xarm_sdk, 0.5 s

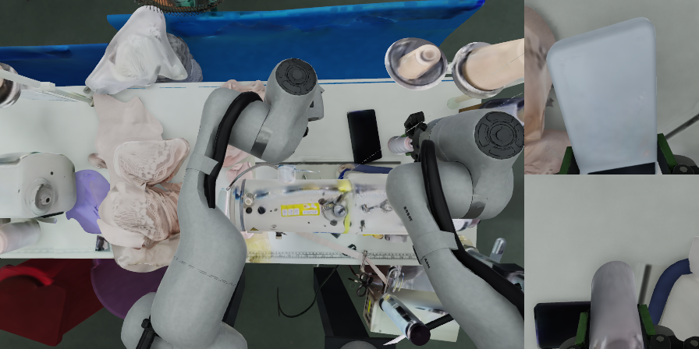R 654 -343 111, 1 -4 -100, -97 -25 0, 43. L 698 2 69, -16 14 -98, -62 -79 -1, 69. Camera 621 -20 909, -6 6 -100, -1 -100 -6
right.set_servo_cartesian([653.8, -342.7, 110.8, 180.0, -2.1, -75.3])
right.set_gripper_position(422)
left.set_servo_cartesian([698.4, 2.3, 69.2, -179.4, 12.2, -38.0])
left.set_gripper_position(668)

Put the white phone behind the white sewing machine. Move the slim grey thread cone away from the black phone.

right.set_servo_cartesian([655.9, -372.5, 105.5, 180.1, -1.8, -75.2])
right.set_gripper_position(28)
left.set_servo_cartesian([683.4, -31.8, 58.1, -180.0, 12.9, -47.2])
left.set_gripper_position(275)
